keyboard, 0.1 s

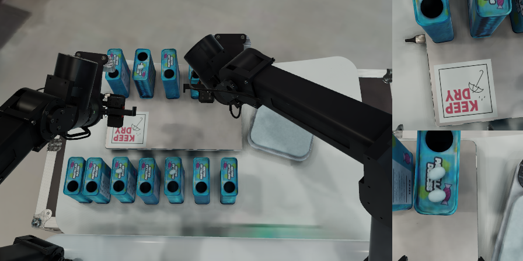R 38 721 370, 2 89 46, 100 0 -5, 44. L -214 692 318, 5 89 46, 99 1 -13, 51. Camera 872, -4 93 36, 100 4 0

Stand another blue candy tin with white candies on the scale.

R> d1 f4 w11 x1 L> x1
